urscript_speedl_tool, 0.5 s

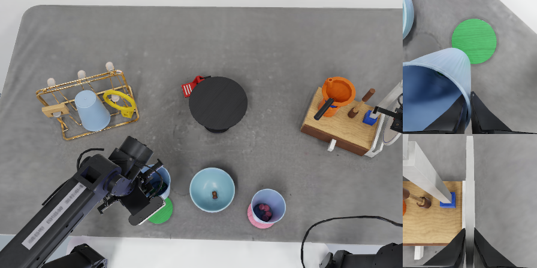R 462 776 336, 22 87 44, 90 -1 -43, 6. L -168 840 187, 11 99 7, -79 13 -60, 3. Camera 976, -2 93 37, 100 2 0

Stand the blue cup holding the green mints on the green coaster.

speedl(in_tool([0.000, 0.000, 0.000, 0.00, 0.00, 0.00]), a=5) # right
rq_move(255) # right
speedl(in_tool([0.037, 0.040, -0.002, 0.00, 0.02, 0.10]), a=5) # left
rq_move(255) # left
